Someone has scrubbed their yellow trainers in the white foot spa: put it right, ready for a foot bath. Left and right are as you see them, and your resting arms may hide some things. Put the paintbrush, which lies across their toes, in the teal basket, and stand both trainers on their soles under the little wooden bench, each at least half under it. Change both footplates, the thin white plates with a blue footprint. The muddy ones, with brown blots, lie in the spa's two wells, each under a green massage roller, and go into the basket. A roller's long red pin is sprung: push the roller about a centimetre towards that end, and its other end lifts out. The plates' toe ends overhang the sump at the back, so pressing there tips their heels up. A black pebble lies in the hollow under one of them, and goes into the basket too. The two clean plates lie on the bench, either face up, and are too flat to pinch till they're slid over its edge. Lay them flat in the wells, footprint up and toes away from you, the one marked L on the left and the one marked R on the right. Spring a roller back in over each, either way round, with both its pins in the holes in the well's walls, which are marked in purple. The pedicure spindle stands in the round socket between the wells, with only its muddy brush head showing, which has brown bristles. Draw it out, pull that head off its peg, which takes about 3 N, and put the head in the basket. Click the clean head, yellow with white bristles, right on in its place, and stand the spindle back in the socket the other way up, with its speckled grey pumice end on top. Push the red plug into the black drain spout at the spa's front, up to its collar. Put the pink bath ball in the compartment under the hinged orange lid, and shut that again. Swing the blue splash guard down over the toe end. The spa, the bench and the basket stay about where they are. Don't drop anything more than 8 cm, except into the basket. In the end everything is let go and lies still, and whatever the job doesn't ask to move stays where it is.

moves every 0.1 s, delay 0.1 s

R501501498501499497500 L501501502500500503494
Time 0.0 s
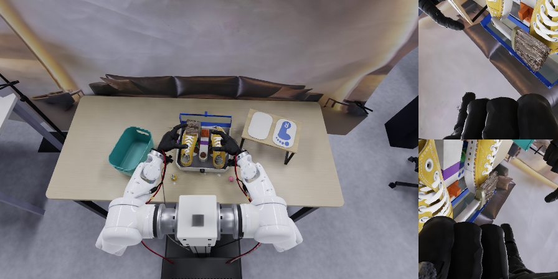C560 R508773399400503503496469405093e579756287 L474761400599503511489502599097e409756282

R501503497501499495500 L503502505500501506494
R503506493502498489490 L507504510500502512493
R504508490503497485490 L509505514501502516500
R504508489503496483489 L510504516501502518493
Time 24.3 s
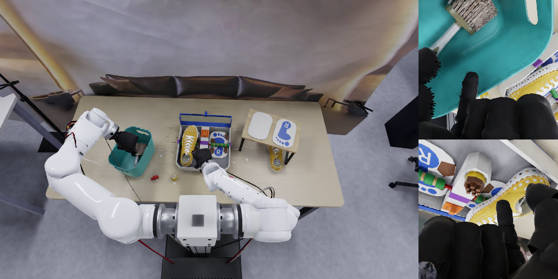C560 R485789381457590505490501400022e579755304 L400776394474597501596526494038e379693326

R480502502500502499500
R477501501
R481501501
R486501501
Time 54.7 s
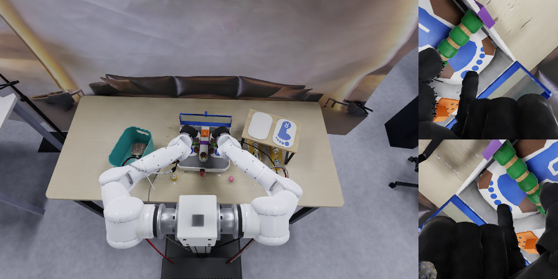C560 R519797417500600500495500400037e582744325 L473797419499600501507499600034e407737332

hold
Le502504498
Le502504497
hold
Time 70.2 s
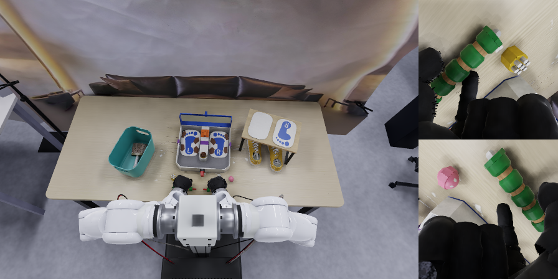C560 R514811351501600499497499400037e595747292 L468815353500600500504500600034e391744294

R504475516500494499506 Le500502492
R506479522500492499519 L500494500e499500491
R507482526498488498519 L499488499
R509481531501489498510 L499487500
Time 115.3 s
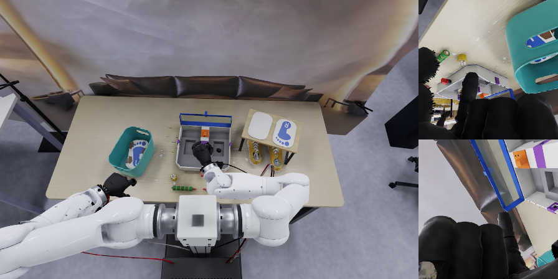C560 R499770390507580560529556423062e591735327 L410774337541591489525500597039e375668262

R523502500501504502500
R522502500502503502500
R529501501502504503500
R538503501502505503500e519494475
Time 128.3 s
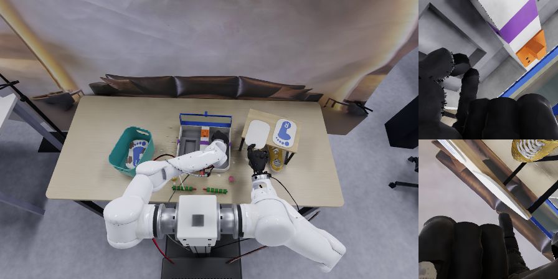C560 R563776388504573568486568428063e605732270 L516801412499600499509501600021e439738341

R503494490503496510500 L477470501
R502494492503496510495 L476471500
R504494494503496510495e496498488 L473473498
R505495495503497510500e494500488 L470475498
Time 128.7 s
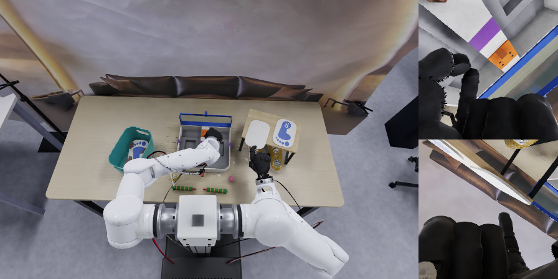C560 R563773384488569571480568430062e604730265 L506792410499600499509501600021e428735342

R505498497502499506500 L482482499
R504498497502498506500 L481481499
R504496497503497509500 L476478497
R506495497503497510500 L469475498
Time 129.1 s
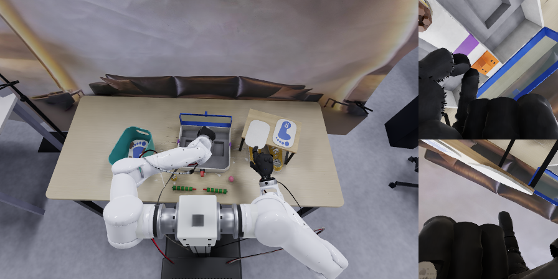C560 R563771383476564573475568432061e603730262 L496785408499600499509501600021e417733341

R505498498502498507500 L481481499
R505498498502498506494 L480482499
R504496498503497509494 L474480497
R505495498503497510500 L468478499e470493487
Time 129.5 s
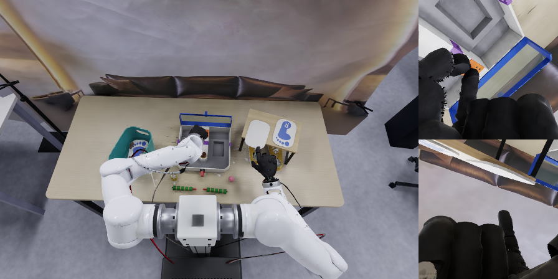C560 R564769382465558574469567433056e602731260 L486779406499600499509501600021e407730338

R504497498502498507500 L480483499e481497490
R504497498502498507500 L478486498
R504496498503497509500 L472486497
R505496498503497510500 L465484498
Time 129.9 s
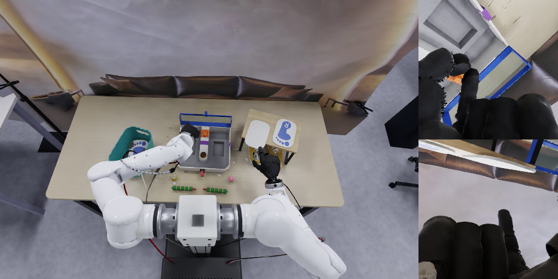C560 R565767381455550574464566434055e601731259 L475774405500600499509501600021e398727333

R504497499502498506500 L478488498
R504496500503498506495 L477490499
R504494499504497509495 L471491497
R505494499504496510500 L463490498
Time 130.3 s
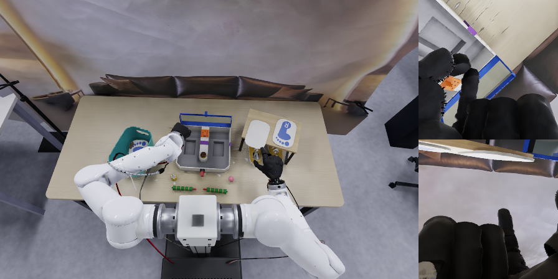C560 R566765380446541573459564434051e600732259 L464771403500600499509501600021e389723327

R504496500502498507500 L476492498
R504496500502498507500 L476494499
R503494499503497510500 L470496497
R504495499504497510500 L462497498
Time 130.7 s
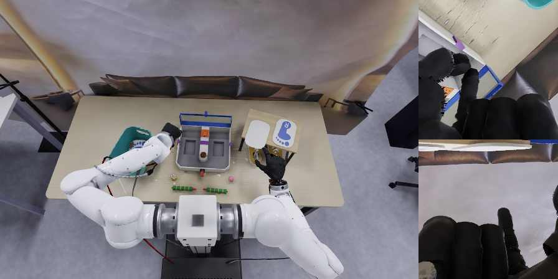C560 R567762379438531572454560435050e600733260 L453769402500600499509501600021e381719320

R503497500502498507500 L475497499
R503498500502499507495 L475498499
R502496499503498509495 L471500497
R503496499503497511500 L462502497
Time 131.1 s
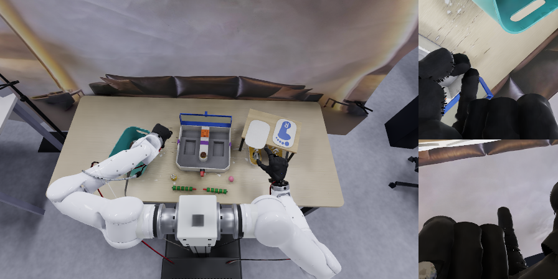C560 R568760378432520571450557435046e599735260 L441769400500600500509500600021e375713312

R502497500502498507500 L475500498
R502498501502499507500 L475500499
R502497500503499510500 L470501499
R502497500503498512500 L461502498
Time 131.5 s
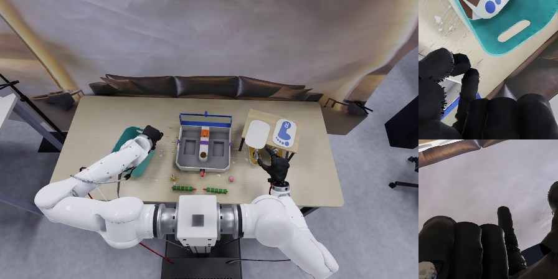C560 R569759378428509569444552435045e597737261 L430771399500600500510500600021e371708304

R501498500502499508500 L474501499
R501498501502499507495e488510498 L475502499
R502497500502499510495e485512497 L471503499
R503497501502500512500 L461505498
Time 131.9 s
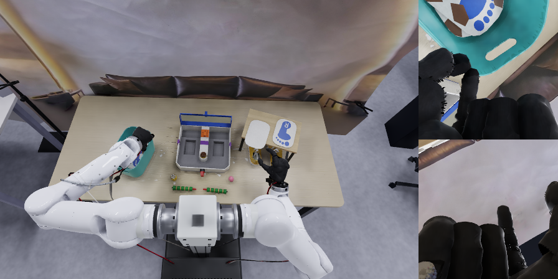C560 R569758377426497567439546435041e594740261 L418772397500600500510500600021e369703298

R502498501501500508500 L475504498
R501499501502500509500 L481513498
R501498501503500513500 L482521499
R500499501502499511500 L480522498
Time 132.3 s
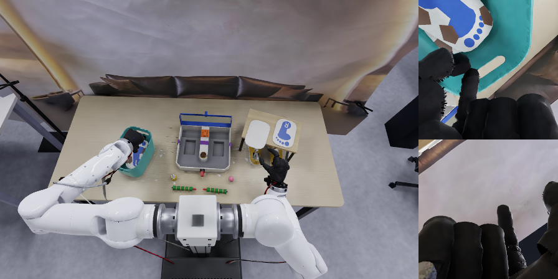C560 R570757377427484567433538436040e590743261 L408776396500600500509499600021e368700295

R500500502502500512500e482512499 L488526499
R500500502502501515500e478514498 L497532500
R501500502501501512500 L500526499
R500500502501501513495 L501520499
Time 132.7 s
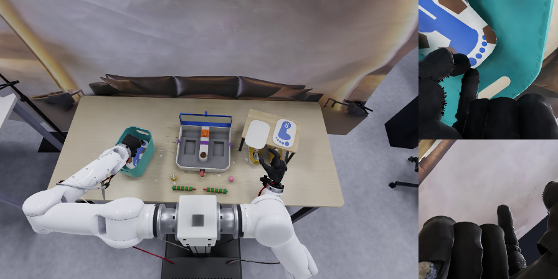C560 R570756377432470566427527437040e584748261 L403788396500600500509500600021e368703296

R499500503501502517495 L500518502
R496502503501502519500 L501512501500501500521
R496502504500502519500 L501503501500501500521
R495503505499503518500 L501498502501500500515e500504497
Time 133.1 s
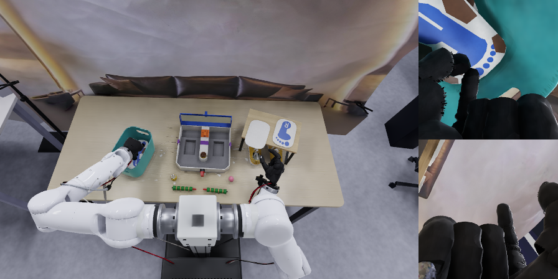C560 R570757378443454568421508439035e578750261 L403794395500600499509501600027e369706297

R494503505499503518500e477509499 L501497502e500504497
R494504505499504518500e476509500 L502498501
R496505505498505518500 L502498501
R495506507497505518500 L501498501
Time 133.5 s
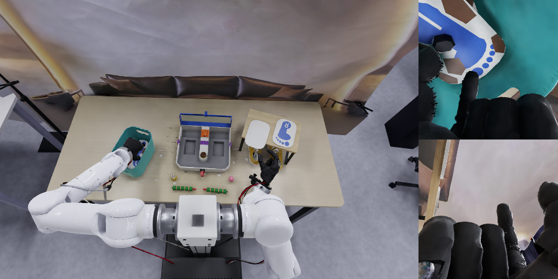C560 R569759379461444573418485444035e570754260 L403794395500600500509500600035e369707297

R493506507497505518500 L501498501
R493507507497506518500
R493508508496506518500
R493508508495506518500
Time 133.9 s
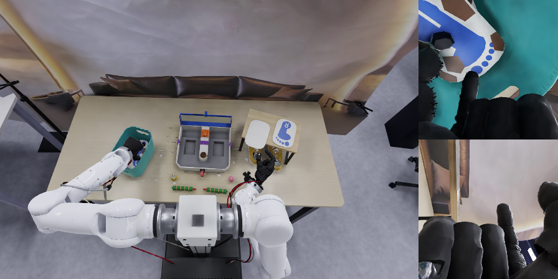C560 R567763381482441579421461453035e562756261 L404793396500600500509500600035e369707297

R493508508495506517500
R493508508496506517500
R493508508496506517500
R493507508495506517500
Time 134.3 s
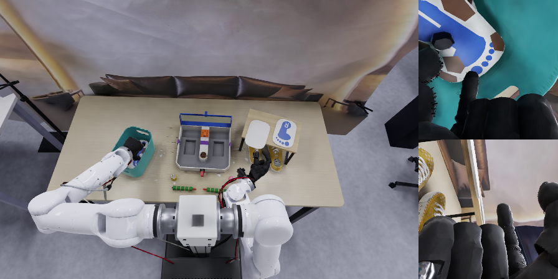C560 R565767384504446584429439464035e552758262 L404793396500600500509500600035e369707297

R494508508495506518500
R494507509496506518500
R494507509496506517500
R494506509496506516500e469499512
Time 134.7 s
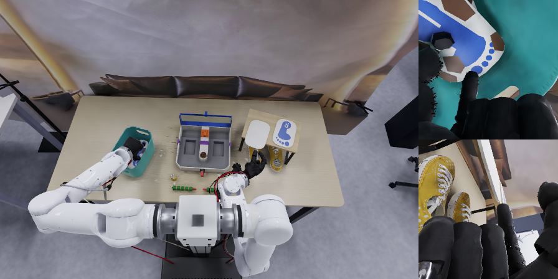C560 R563772386524457587444420476035e543758265 L404793396500600500509500600035e369707297

R495506508496505515500e472499512
R497504505497504511500
R499503504498503508500
R498504505498503509500
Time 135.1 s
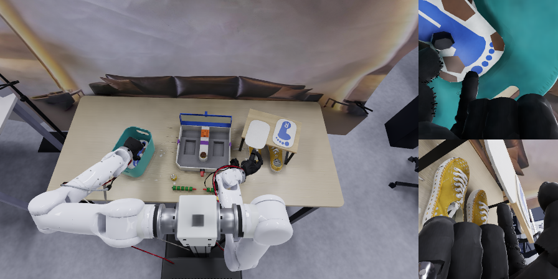C560 R561774388536468587458410485035e533758269 L404793396500600500509500600035e369707297

R497504506497504510500
R497502505498503507500
R498501505499502506500
R499503504498502506500
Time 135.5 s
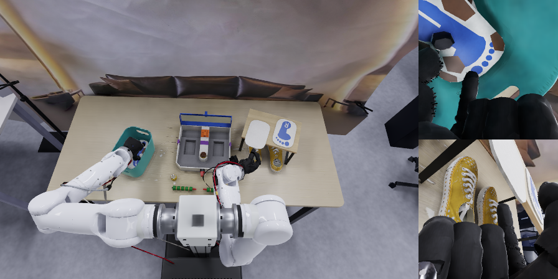C560 R560776390544476587468406490035e529758272 L404793396500600500509500600035e369707297

R499500503499501504500e501502506
R499499502e504502502
R499498502
R499498502
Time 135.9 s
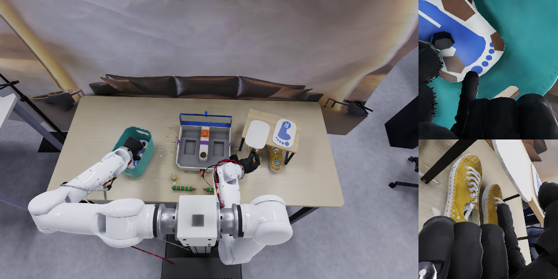C560 R560777390546480586472404492035e529758274 L404793396500600500509500600035e369707297

R499498502
R499498502
hold
hold
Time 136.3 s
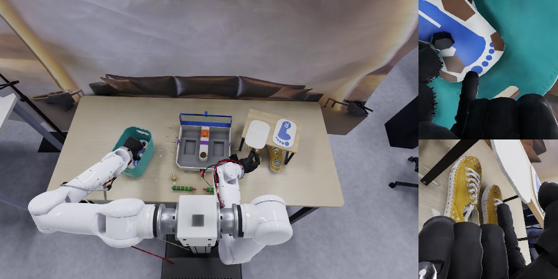C560 R560777390546479586472404492035e529758274 L404793396500600500509500600035e369707297

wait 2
R502500505 L500493500
R505500510 L500486500
R507501512 L499477501
R507501512 L499475501
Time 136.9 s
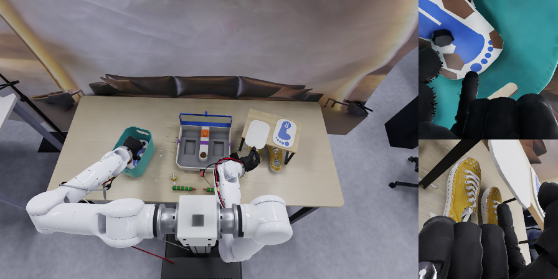C560 R561777393546479586473404492035e529759276 L404790395500600500509500600035e369705296

R505500511 L499477502
R504500509 L500482502
R503501506 L500487501
R504501505 L499489501
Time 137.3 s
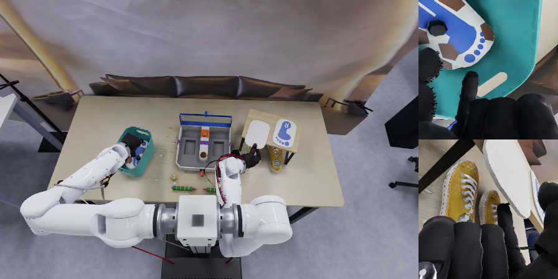C560 R562776397546479586473404492035e529760280 L404782396500600500509500600035e368701294

R503501506 L499490500
R503501506 L499490501
R503501505 L500491501
R503501504 L499493501
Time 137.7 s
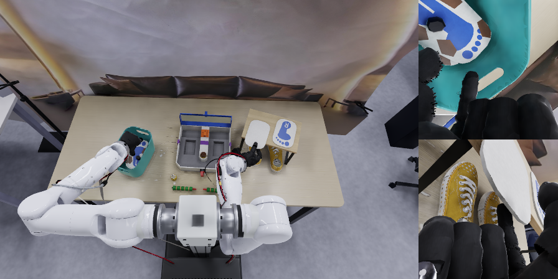C560 R563776399546479586473404492035e530760282 L404779396500600500509500600035e368699293

R502501504 L499496501
R502501505 L499498500
R502501503
R501501501
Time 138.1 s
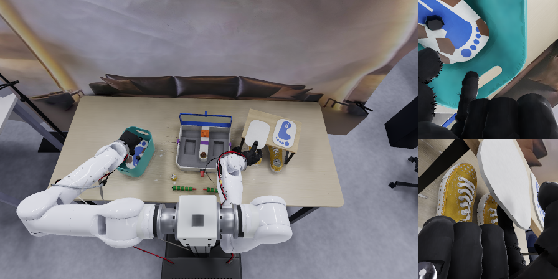C560 R564776401546479586472404492035e530760284 L404778396500600500509500600035e368699293

R500502500500500500465
R500502500500500500465
R501501500500500500494
hold
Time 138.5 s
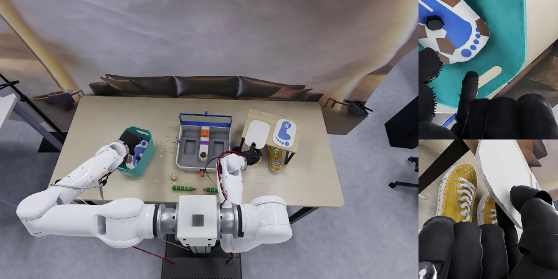C560 R564776401546479586472404491003e530760284 L404778396500600500509500600035e368699293

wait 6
R499493498
R498486495
R506474492503499497500
R514467489505497494500
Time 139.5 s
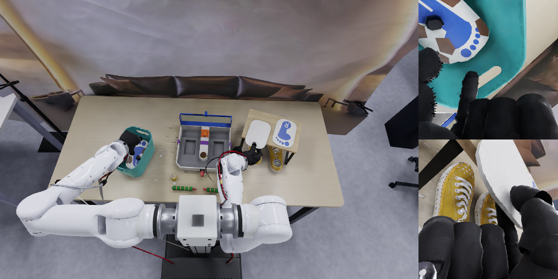C560 R565773400546479586472404491003e531760283 L403777396500600500509500600035e367699293

R531466487508496489500
R542468486510494485500
R548471484510495483500
R546472484509495484500e534497473
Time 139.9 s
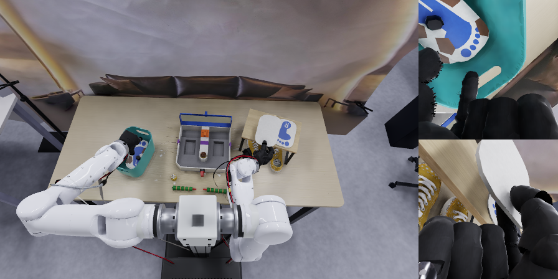C560 R577760396535462586458412478003e541761275 L403777396500600500509500600035e367699293

R534477488507495483500e529495478
R525481489505496482500
R513487493503496481500
R506490494502497480500
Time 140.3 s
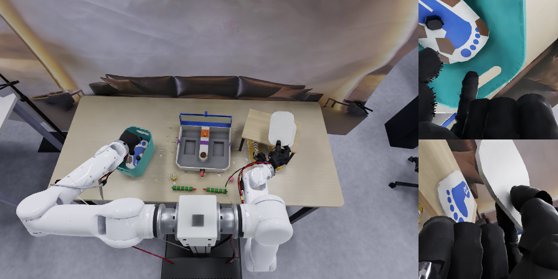C560 R590751392518447583440427466003e554759267 L403777396500600500509500600035e367699293

R500494496500497481500
R497496497499497481500
R493498498499497481500
R490499499499497481500
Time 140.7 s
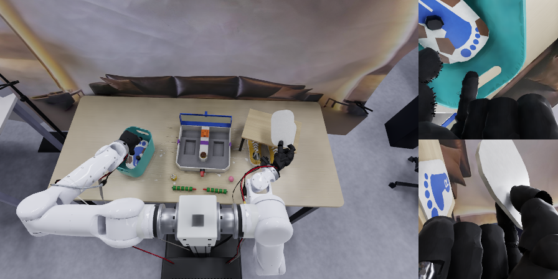C560 R591748390499443582424448463003e561757264 L403777396500600500509500600035e367699293

R488500499499497482500
R487500500498497482500
R485502500498498481500
R484502500498498481500
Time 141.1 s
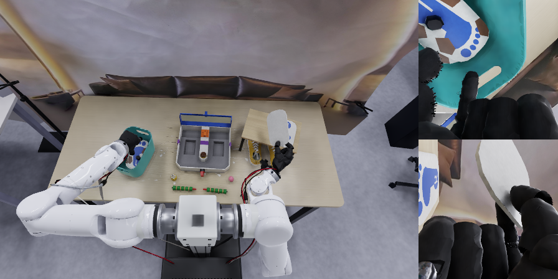C560 R587748390481447583413470460003e566756264 L403777396500600500509500600035e367699293

R483503501498498482500
R482501501498498482500
R481502501498499482500
R481502501498499481500
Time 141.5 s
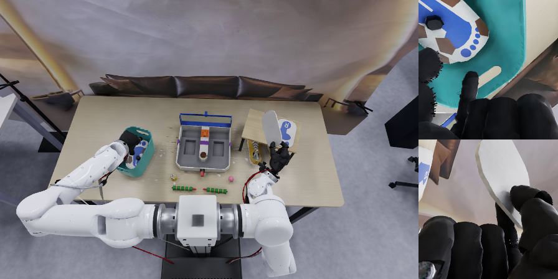C560 R580748390466457583409494459003e570755264 L403777396500600500509500600035e367699293

R480503502497499481500
R480502502497499482500
R480502502498499482500
R480502502498499482500
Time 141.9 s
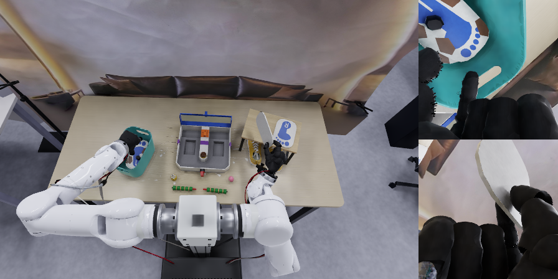C560 R573750390455471584411518458003e573755265 L403777396500600500509500600035e367699293

R480502502497499482500
R479501501497499481500
R479502501498499481500
R479502501498498482500
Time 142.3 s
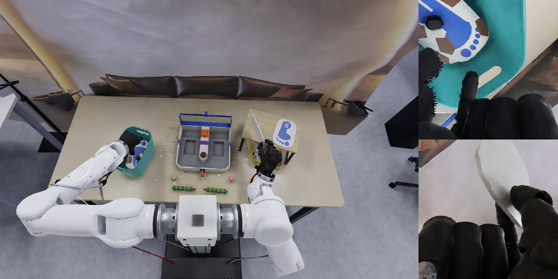C560 R565751391448487585419541457003e576754266 L403777396500600500509500600035e367699293

R480502501497499482500
R479501501497499481500e506497499
R478501500498498481500
R480501500498499482500
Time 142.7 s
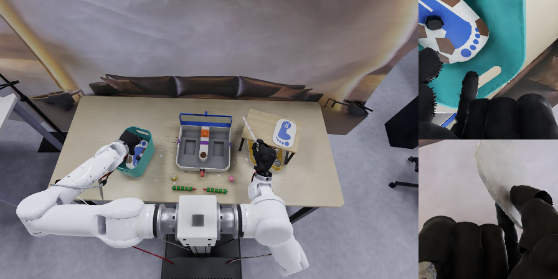C560 R557752391446505584434560454003e580752266 L403777396500600500509500600035e367699293

R480501500498499482500
R478501500497499482500
R478502500497499482500
R478501500498498482500
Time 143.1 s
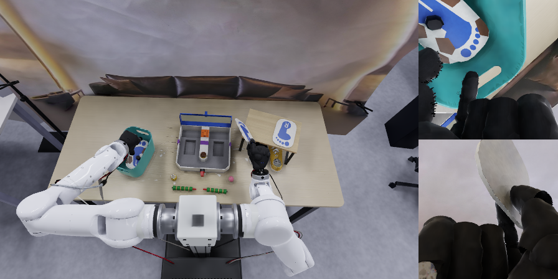C560 R550753392450522583453574452003e584750267 L403777396500600500509500600035e367699293

R479501500498498482500
R479500500498499481500
R478499500498499481500
R477499500498498482500
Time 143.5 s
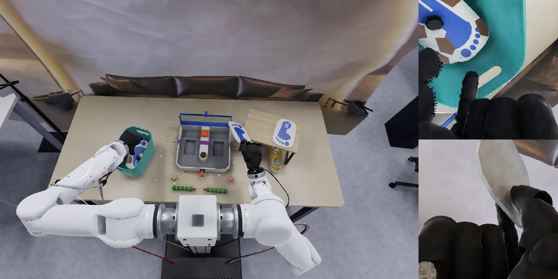C560 R542755392457538582476583449003e589747268 L403777396500600500509500600035e367699293

R478498500498498483500
R480498500498499485500
R485497500499499490500
R488497500500499492500
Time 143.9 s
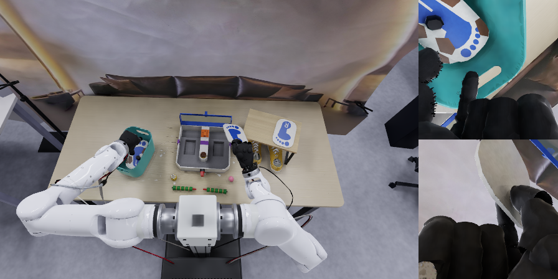C560 R535756392467550580497584446003e594744270 L403777396500600500509500600035e367699293

R489497500500499492500
R489497500500499492500
R489497500500499493500
R491498499500499495500
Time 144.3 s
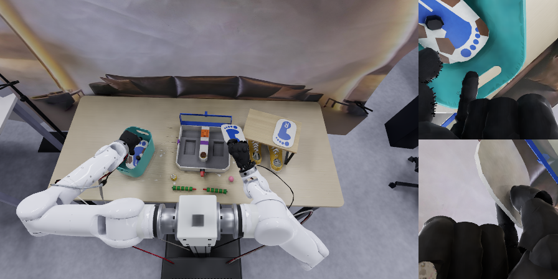C560 R532756392473554580507584445003e595744272 L403777396500600500509500600035e367699293

R491498499499499495500
R490498500499499494500
R492497500500499496500
R496497499
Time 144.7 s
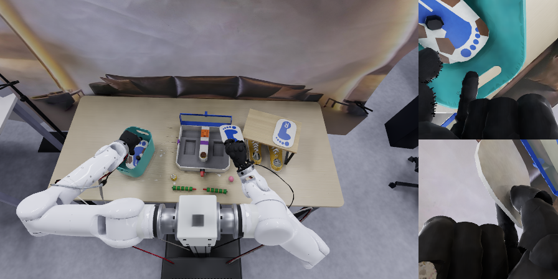C560 R529756392478557579514582444003e596743273 L403777396500600500509500600035e367699293

R497498499
R497498499
R498498499
R498498499
R498499499
hold
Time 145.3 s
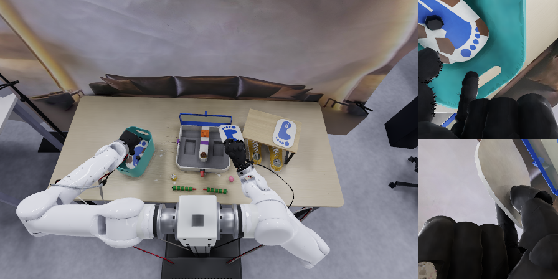C560 R529756392477557579514582445003e596744274 L403777396500600500509500600035e367699293

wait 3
R493499504499500500500
R486499508497499499500
R476496514495499499500
R470494518494499499500
R468492518495499500500
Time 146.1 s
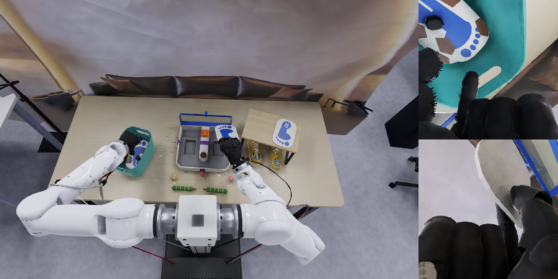C560 R522757396478563575517578439003e593747278 L403777396500600500509500600035e367699293

R468495518494500500500
R467500517493500499500
R466501517493500499500
R479500511497500500500
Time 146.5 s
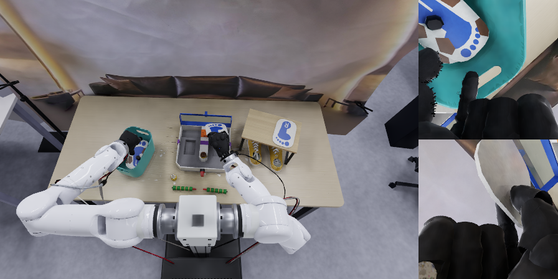C560 R509757402480571568518570432003e584754287 L403777396500600500509500600035e367699293

R479502511497501500500
R474509513493502499500
R465508514492501499500
R479503510496501499500
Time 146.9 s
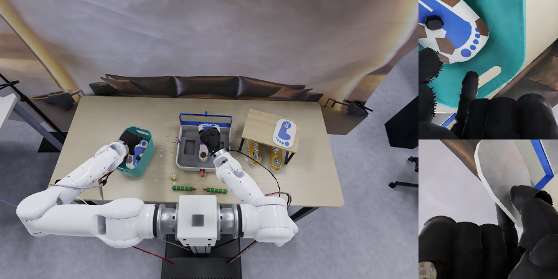C560 R499759406482577562518564426003e575758294 L403777396500600500509500600035e367699293

R479505509496501500500
R474511511494503499500
R466513512493503499500
R478507508495501500500
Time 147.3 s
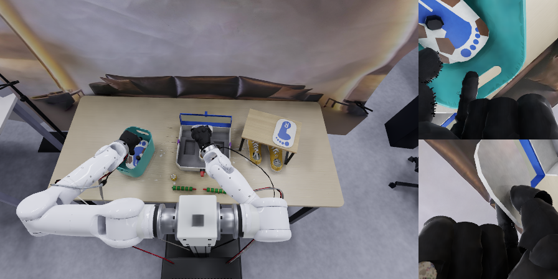C560 R489763410485581556517558420003e565760300 L403777396500600500509500600035e367699293

R481506508496501500500
R482508509495502499500
R479508508495501499500
R483506507497501499500
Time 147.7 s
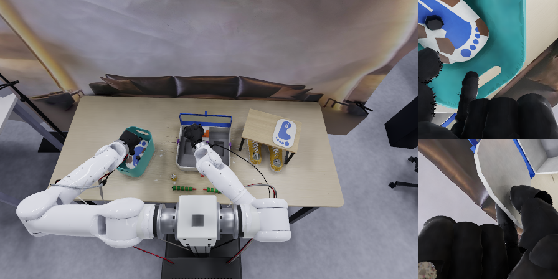C560 R481766412487585550516552416003e556761305 L403777396500600500509500600035e367699293

R487505506498501500500
R490504504498501500500
R493503504
R493502503498501500500
